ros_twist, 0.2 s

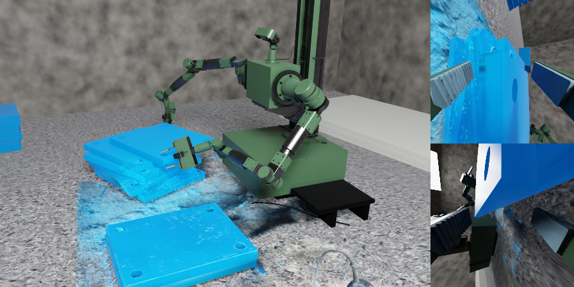R 399 -603 224, 9 92 -39, 19 -40 -90, 86. L 572 -6 235, 78 -50 -39, 20 -39 90, 82. Camera 938 1742 965, -32 -88 -34, -94 34 0

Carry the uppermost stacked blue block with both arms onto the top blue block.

right_twist: {linear: {x: 0.050, y: 0.023, z: -0.003}, angular: {x: 0.00, y: 0.00, z: 0.00}}
right_gripper: {position: 0.085}
left_twist: {linear: {x: 0.021, y: -0.011, z: -0.016}, angular: {x: 0.00, y: 0.00, z: 0.00}}
left_gripper: {position: 0.082}
